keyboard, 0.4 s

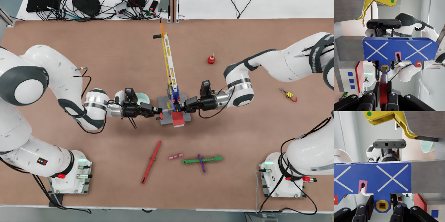R 31 870 368, -98 1 -19, 1 100 -1, 35. L -55 872 354, 99 -8 -9, -8 -100 3, 16. Camera 1060, -2 93 38, 100 3 0

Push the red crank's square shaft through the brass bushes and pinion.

R> x35 L> d1 x16
